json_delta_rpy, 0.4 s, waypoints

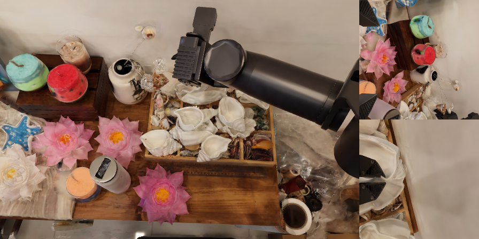R 593 -27 105, 37 -26 -89, -27 -95 17, 7. L 261 447 281, 74 -31 -59, -37 -93 2, 103. Camera 176 47 779, 38 1 -92, 3 -100 0

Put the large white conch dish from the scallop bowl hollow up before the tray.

{"right": {"position": {"x": -3.3, "y": -3.3, "z": 19.7}, "rotation": {"roll": 0.0, "pitch": 0.1, "yaw": 0.0}, "grip": 0.00}}
